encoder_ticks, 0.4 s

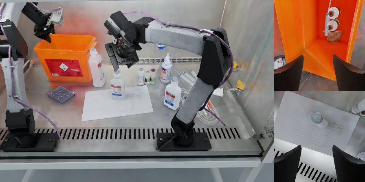R joints 56 77 75 -49 19 21, 223 -61 230, 60 31 -74, 47 -88 1, 58. L joints 5 122 141 -91 26 101, 457 302 263, 32 -42 -85, -92 9 -39, 55. Camera -472 -128 681, 76 0 -64, 0 -100 -1
2680,2922,2901,1488,2263,2283,58,2101,3437,3657,1017,2346,3192,55

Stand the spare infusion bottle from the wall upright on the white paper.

2684,2920,2916,1484,2274,2292,58,2101,3437,3657,1017,2346,3192,55
